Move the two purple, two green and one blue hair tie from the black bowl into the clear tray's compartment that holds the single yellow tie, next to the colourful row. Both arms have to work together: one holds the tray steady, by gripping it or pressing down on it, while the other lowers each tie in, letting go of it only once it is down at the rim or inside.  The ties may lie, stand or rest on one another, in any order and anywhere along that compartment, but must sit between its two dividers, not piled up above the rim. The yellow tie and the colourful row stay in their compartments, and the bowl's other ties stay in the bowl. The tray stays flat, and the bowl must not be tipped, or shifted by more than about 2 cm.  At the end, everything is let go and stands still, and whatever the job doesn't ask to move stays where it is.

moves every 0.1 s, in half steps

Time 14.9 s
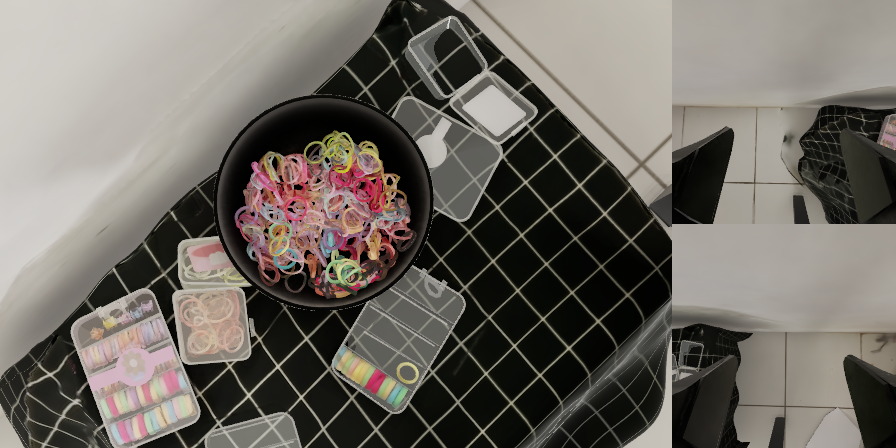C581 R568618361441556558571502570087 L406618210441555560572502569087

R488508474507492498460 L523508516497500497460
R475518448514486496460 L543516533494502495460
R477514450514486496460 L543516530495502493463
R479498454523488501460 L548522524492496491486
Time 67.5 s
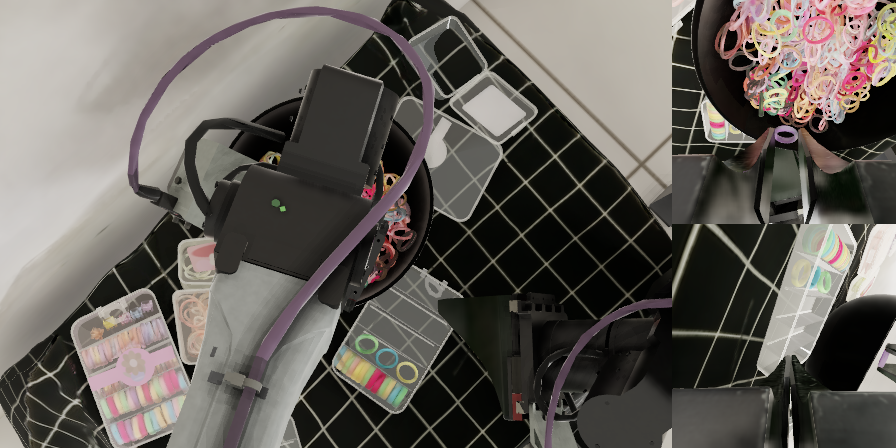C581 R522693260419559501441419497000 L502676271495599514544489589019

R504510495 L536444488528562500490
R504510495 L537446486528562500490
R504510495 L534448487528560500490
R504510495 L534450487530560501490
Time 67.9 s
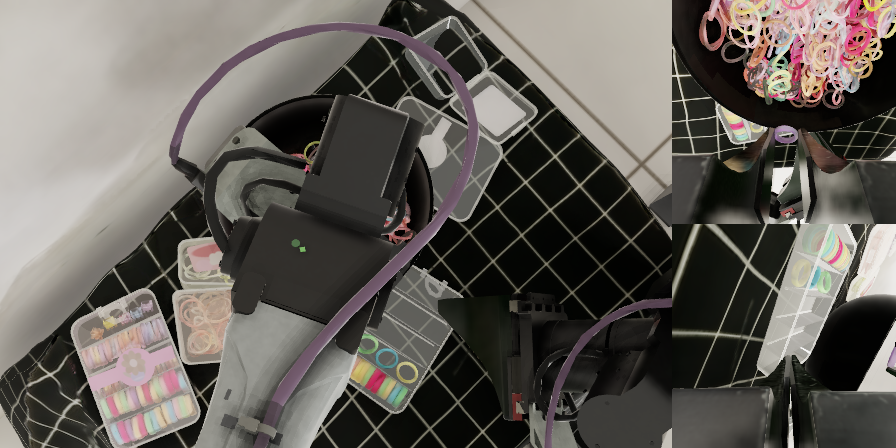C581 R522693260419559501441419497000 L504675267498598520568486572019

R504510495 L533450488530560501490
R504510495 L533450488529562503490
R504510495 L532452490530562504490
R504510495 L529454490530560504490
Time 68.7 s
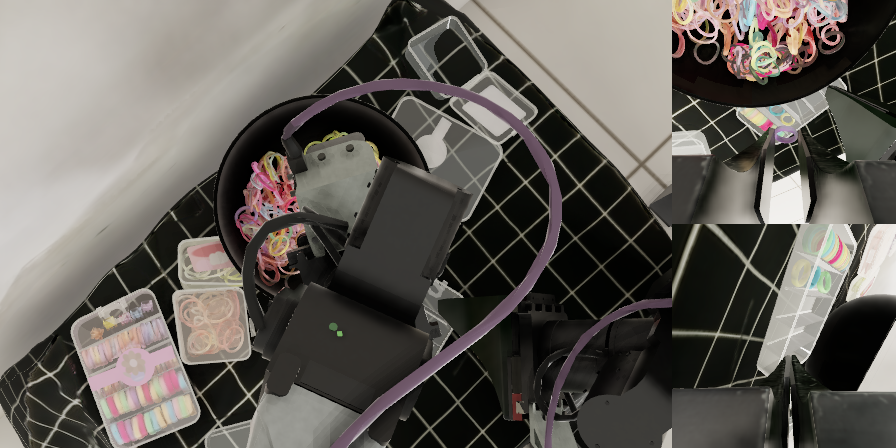C581 R522693260419559501441419497000 L508675260504595530596488524019

R504510495 L527462496532560505490
R504510495 L528462497532560505490
R504510495 L528464500532560505490
R504510495 L527468499531560507490
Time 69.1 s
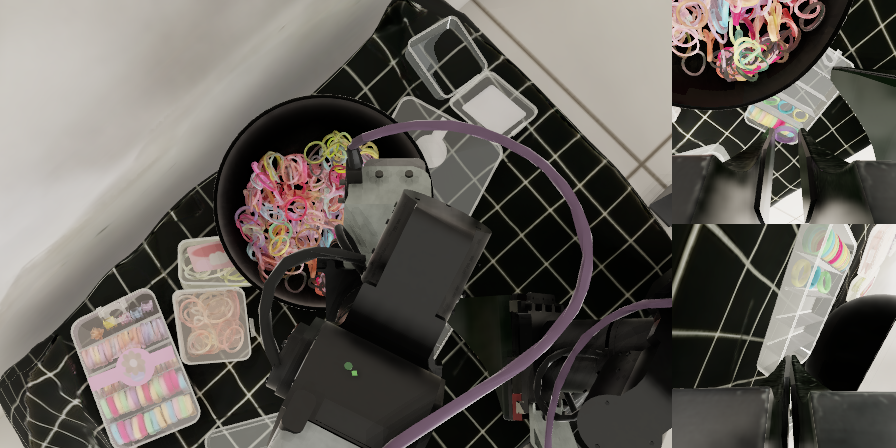C581 R522693260419559501441419497000 L510677257507594534600494496019

R504510495 L526472500531558507490
R504510495 L526476500531558507490
R504510495 L526482503528558507490
R504510495 L526488503526560509490
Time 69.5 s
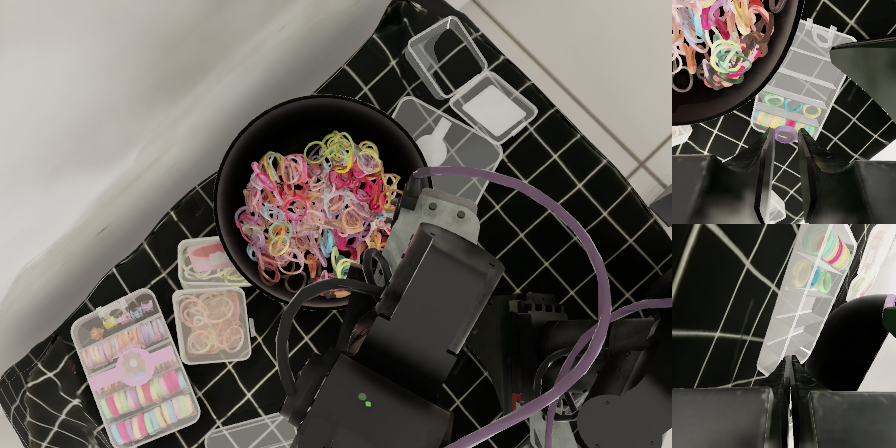C581 R522693260419559501441419497000 L510681254509593536595502469019

R504510495 L525496508522554508490
R504510495 L523500506519544505490
R504510495 L522502508516536503490
R504510495 L521504507512530502490
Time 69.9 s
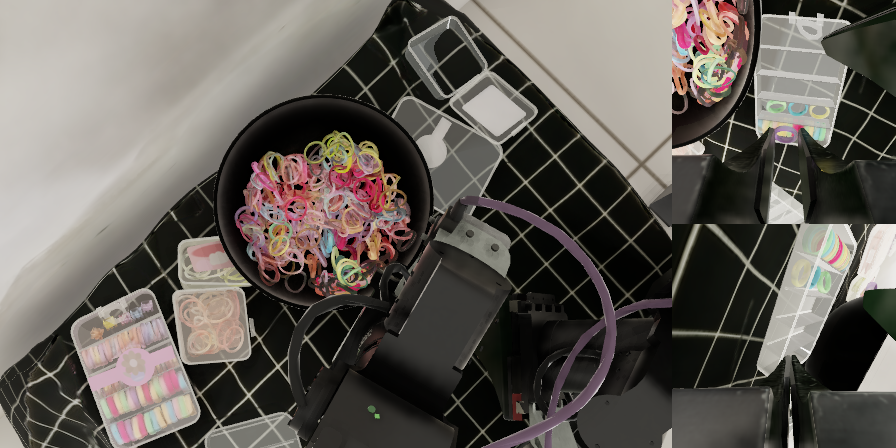C581 R522693260419559501441419497000 L510685253511593536587509451019

R504510495 L522500508510522498490
R504510495 L522502505507516498490
R504510495 L522508502505512497490
R504510495 L521512499503510497490
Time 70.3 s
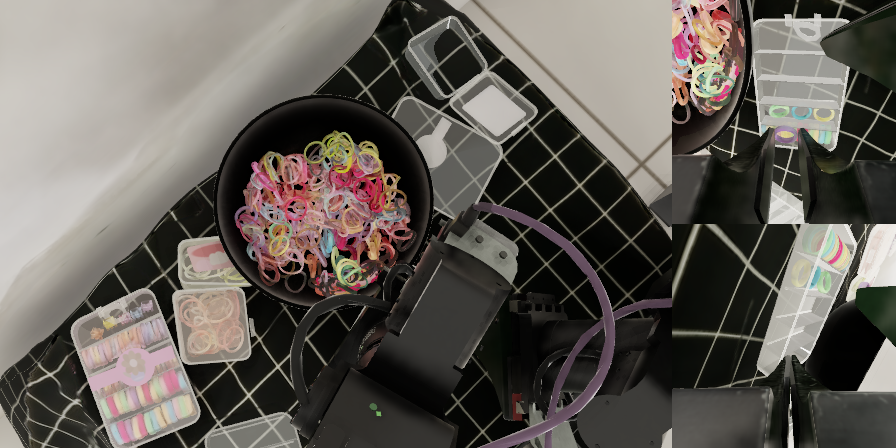C581 R522693260419559501441419497000 L510686254511593536584511446019

R504510495 L520514498503508497490
R504510495 L518512500501508496490
R504510495 L520510501503508497490
R504510495 L520504501504506495490
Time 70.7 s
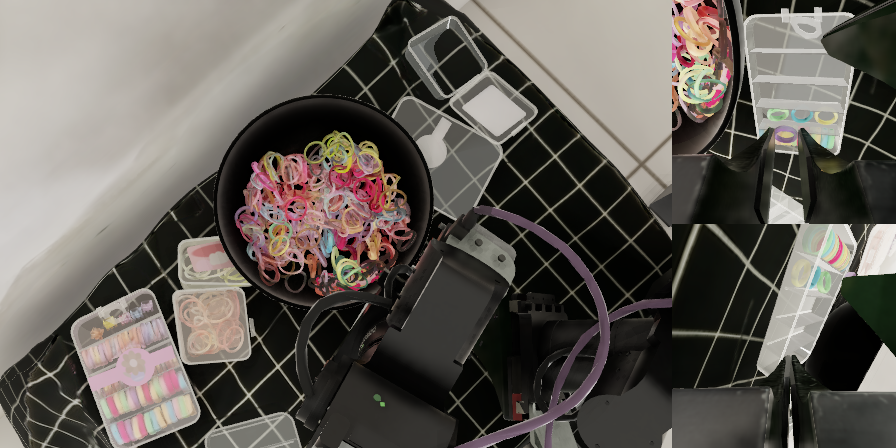C581 R522693260419559501441419497000 L509689253509594534583512445019

R504510495 L522498502505506494490
R504510495 L523494503505506494490
R504510495 L522492502505506494490
R504510495 L522492502505504494490
R504510495 L522492502506504492490
R504510495 L522492502505504494490
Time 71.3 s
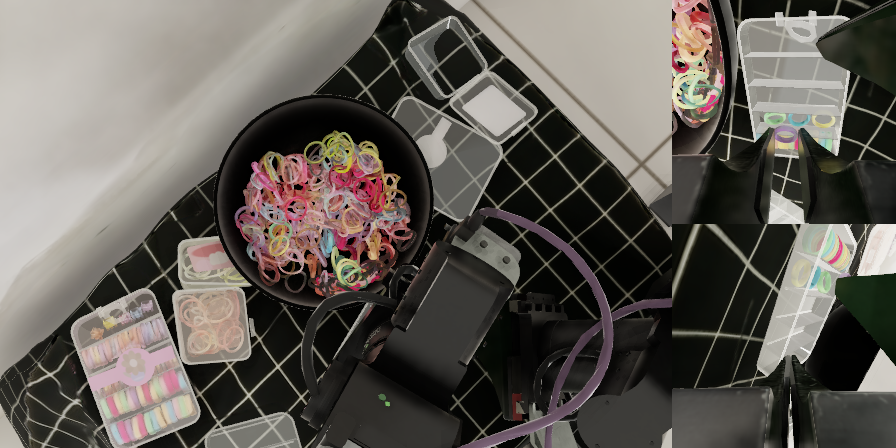C581 R522693260419559501441419497000 L510690253510593535582512444019

R504510495 L514492501504502495490
R504510495 L509492502
R504510495 L504492501
R504510495 L502492501
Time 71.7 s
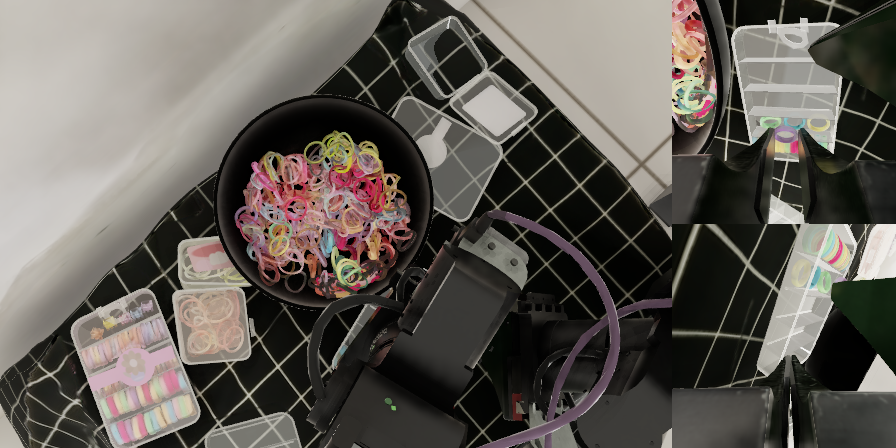C581 R522693260419559501441419497000 L512690254511593536581512443019

R504510495 L502492501
R504510495 L503494500
R504510495 L502494501
R504510495 L500494500
R504510495 L500494500
R504510495 L500494500
R504510495 L500494500
R504510495 L500494500
R504510495 L500496500
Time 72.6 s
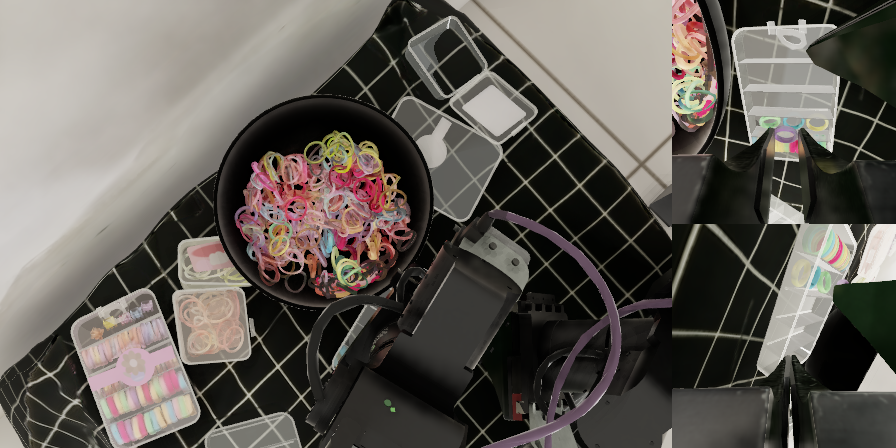C581 R522693260419559501441419497000 L512689254512593536581512443019

R504510495
R504510495
R504510495
R504510495 L500508497
R504510495 L501514496497500500490
R504510495 L499518494496500502490
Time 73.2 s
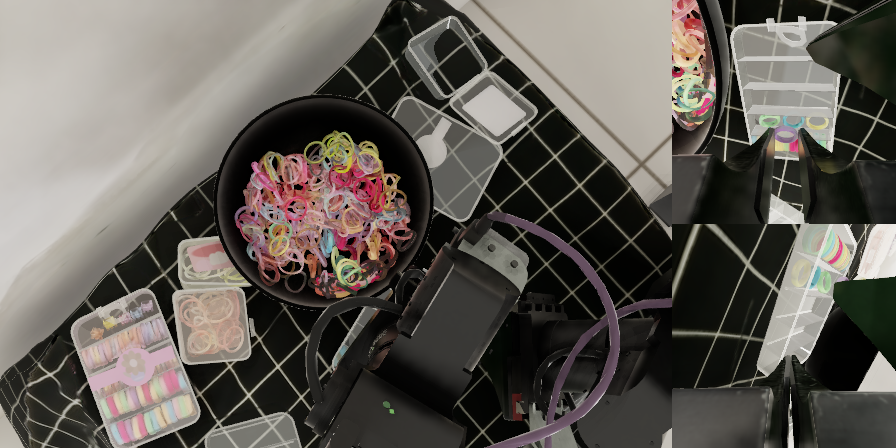C581 R522693260419559501441419497000 L512689253512593536581511443019

R504510495 L503516497
R504510495 L503520497496500502490
R504510495 L501526496495500503490
R504510495 L499528494492500504490
R504510495 L499530494492500504490
R504510495 L499530494492500504490
R504510495 L499530494493500505490
R504510495 L499530494493500505490
R504510495 L499530494493500505490
R504510495 L498526496495500503490
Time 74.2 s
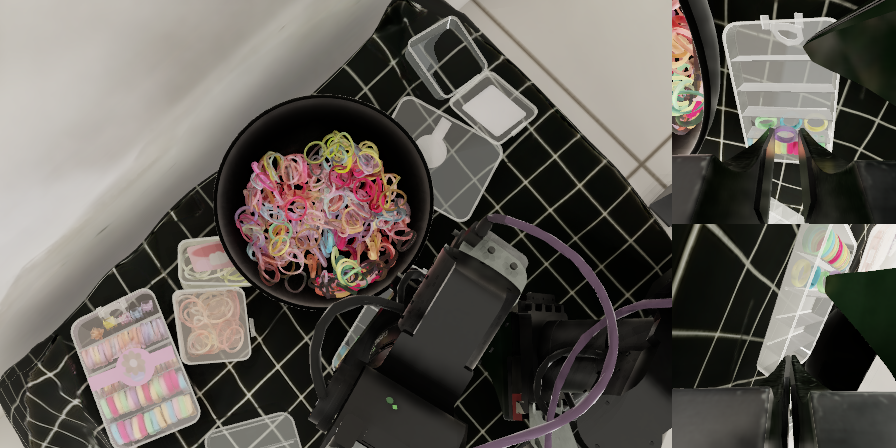C581 R522693260419559501441419497000 L512692253511594534581511443019

R504510495 L500516497
R504510495 L498506499
R504510495 L498504499
R504510495 L498504499
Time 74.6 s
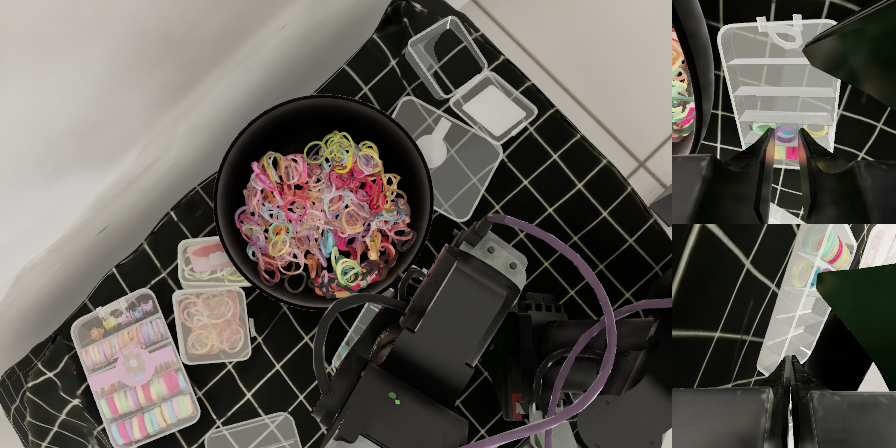C581 R522693260419559501441419497000 L512693253511594533581511443019

R504510495
R504510495
R504510495
R504510495
R504510495 L498500499499500502514
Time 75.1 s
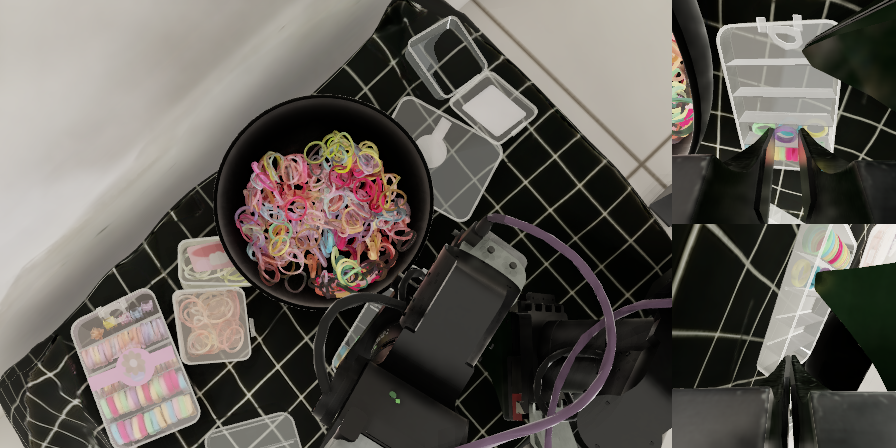C581 R522693260419559501441419497000 L512693253511594533581511443019

R504510495 L498500499499500502506
R504510495
R504510495
R504510495
